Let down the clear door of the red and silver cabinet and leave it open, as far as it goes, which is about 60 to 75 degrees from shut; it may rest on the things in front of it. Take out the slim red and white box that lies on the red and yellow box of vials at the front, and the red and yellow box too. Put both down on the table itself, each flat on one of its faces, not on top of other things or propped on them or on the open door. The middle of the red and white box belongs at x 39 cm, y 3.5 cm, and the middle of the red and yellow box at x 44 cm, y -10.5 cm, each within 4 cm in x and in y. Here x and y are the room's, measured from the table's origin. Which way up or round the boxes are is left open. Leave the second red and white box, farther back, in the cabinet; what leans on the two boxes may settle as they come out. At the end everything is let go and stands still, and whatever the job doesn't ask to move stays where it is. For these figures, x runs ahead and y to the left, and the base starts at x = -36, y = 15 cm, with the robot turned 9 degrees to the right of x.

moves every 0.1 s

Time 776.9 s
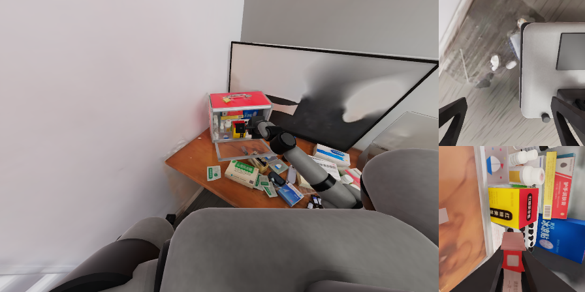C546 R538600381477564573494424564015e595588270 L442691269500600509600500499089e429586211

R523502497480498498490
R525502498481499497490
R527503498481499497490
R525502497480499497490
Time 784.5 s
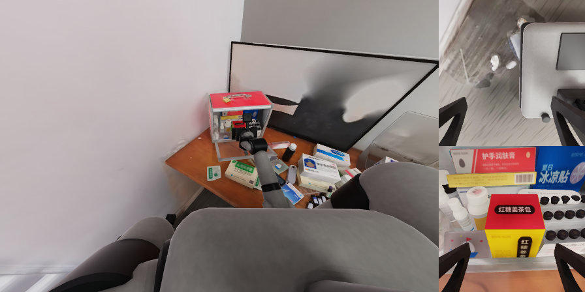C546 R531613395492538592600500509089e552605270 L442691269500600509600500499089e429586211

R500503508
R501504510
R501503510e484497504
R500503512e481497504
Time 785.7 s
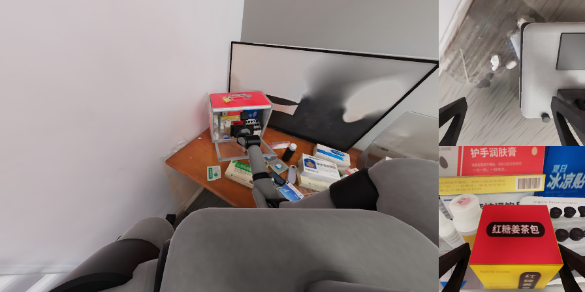C546 R530618407491538592600500509089e544600278 L442691269500600509600500499089e429586211

R501500501501501500460
R500500500500501500460
R500500500500500500460
R500500500500500500460
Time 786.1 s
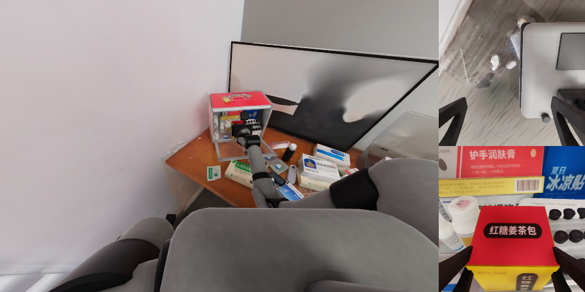C546 R531618408491537592600501509072e544600279 L442691269500600509600500499089e429586211

R501500500500501500460
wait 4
R501491496503500500490
R502481493508500500490
R503472490509500500490
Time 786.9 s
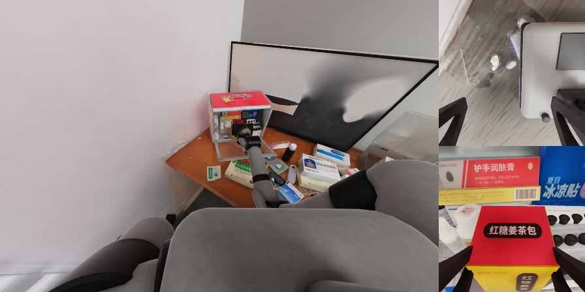C546 R531613406491531595600501509072e543602276 L442691269500600509600500499089e429586211

R503474488507500500490
R504471479500501500490
R503468472494500499490
R504466466493500499490
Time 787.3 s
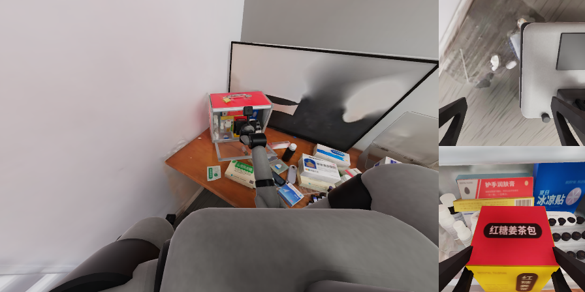C546 R531602397491534594600501509072e545604271 L442691269500600509600500499089e429586211

R506469463494501499490e499504487
R511479460496501499490e501507480
R515488460
R533494476
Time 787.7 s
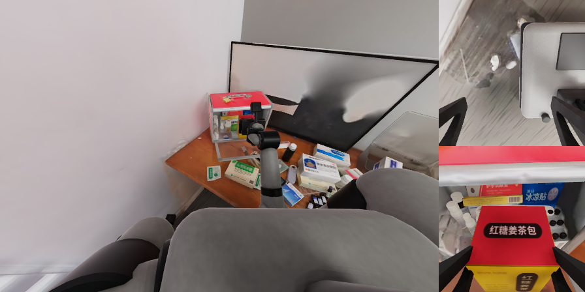C546 R537593383492537592600501508072e547607265 L442691269500600509600500499089e429586210

R547497492
R559497502500499499490
R554489504501497500490
R555488506501497500490
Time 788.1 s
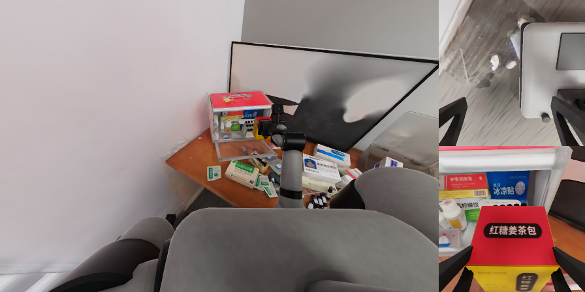C546 R561594383492539592600501508072e556608264 L442691269500600509600500499089e429586211

R555489506
R555491507
R555493508
R555493507501497499490e533489506
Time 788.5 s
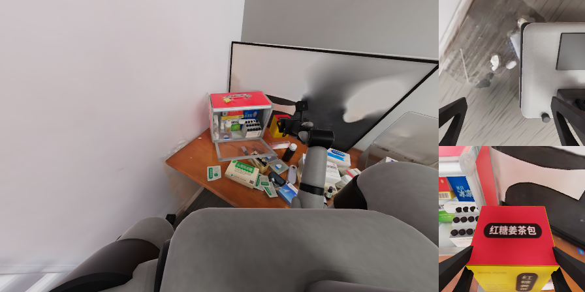C546 R586592385491539592600501509072e566605267 L442691269500600509600500499089e429586211

R555493507501497499490e534487505
R555499505
R553503504
R550509502501497500490
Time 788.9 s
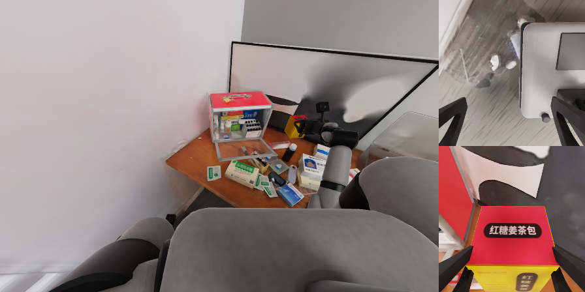C546 R610595387490538592599501511072e577601269 L442691269500600509600500499089e429586211

R549512500501497500490
R540518498
R529523498
R514529497
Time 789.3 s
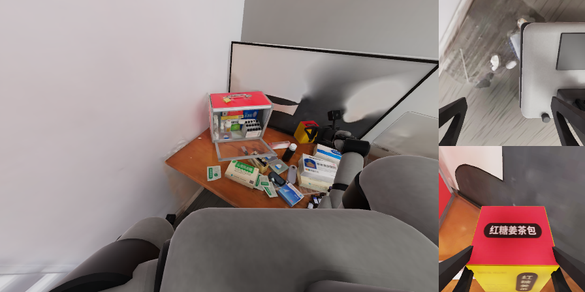C546 R626604386489538592599500511072e582599268 L442691269500600509600500499089e429586211

R505533495
R499529495
R498526497
R498518499
